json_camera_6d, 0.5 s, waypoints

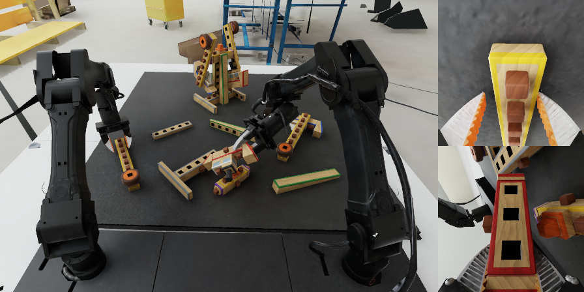R 63 13 671, -77 63 -8, 49 68 55, 31. L -349 -3 829, 11 90 43, 88 -29 37, 46. Camera 557, 1 -77 -64
{"right": {"position": [0.063, 0.013, 0.671], "rotation": [-0.401, -0.383, 0.832, 0.490, 0.678, 0.548], "gripper": 0.031}, "left": {"position": [-0.349, -0.003, 0.829], "rotation": [-0.458, -0.340, 0.822, 0.882, -0.289, 0.372], "gripper": 0.046}}

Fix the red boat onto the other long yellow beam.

{"right": {"position": [0.063, 0.013, 0.671], "rotation": [-0.401, -0.383, 0.832, 0.490, 0.678, 0.548], "gripper": 0.019}, "left": {"position": [-0.346, -0.002, 0.833], "rotation": [-0.463, -0.355, 0.812, 0.879, -0.301, 0.369], "gripper": 0.045}}
